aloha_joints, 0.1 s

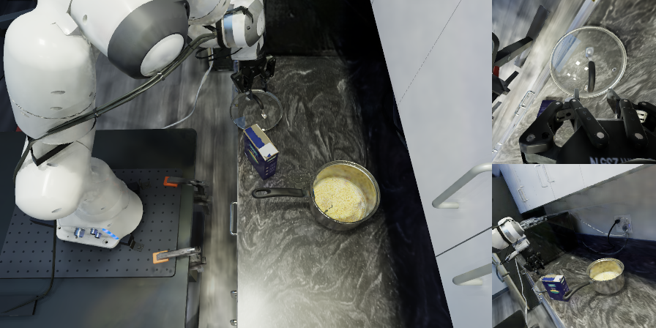R joints 1 22 44 -129 -43 135 133, 386 345 104, 13 -18 -98, 84 55 1, 48. Camera 334 -343 938, 1 47 -88, 100 -3 0
[0.020, 0.385, 0.775, -2.260, -0.746, 2.355, 2.318, 0.55]

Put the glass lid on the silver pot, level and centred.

[0.186, 0.495, 0.672, -2.180, -0.909, 2.239, 2.493, 0.55]
